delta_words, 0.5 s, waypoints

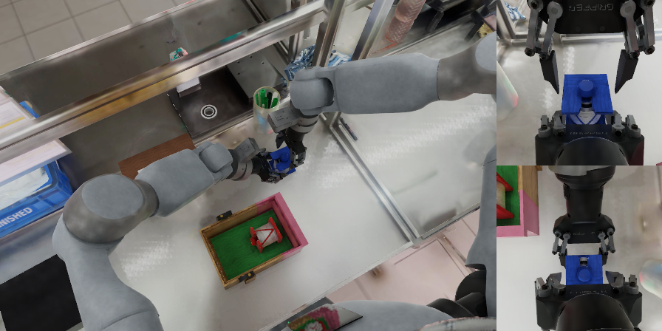R 103 921 430, -12 99 -7, -43 1 90, 74. L 101 979 430, 64 71 30, 42 0 -91, 62. Camera 988, 0 91 40, 100 0 0

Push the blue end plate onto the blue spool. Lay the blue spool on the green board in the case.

R right 28 up 54 near 11 tipnear 1 tipleft 3 close 17 L left 1 up 2 away 2 tipaway 0 close 17
